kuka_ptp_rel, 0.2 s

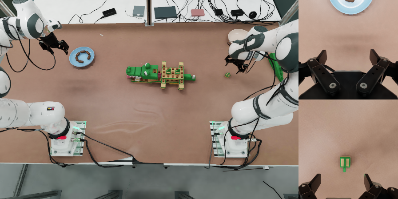R joints -3 0 -5 -150 1 150 37, 425 -588 91, 0 0 -100, -73 -68 0, 88. L joints 6 -19 -2 -141 0 121 4, 431 553 266, 0 0 -100, -2 -100 0, 88. Camera -268 -27 1087, 42 2 -91, 0 -100 -2

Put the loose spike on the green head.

R: PTP_REL {A1 -0.02, A2 0.09, A3 -0.01, A4 0.08, A5 0.01, A6 0.01, A7 -0.04}
R: GRIP(88.6)
L: GRIP(88.6)
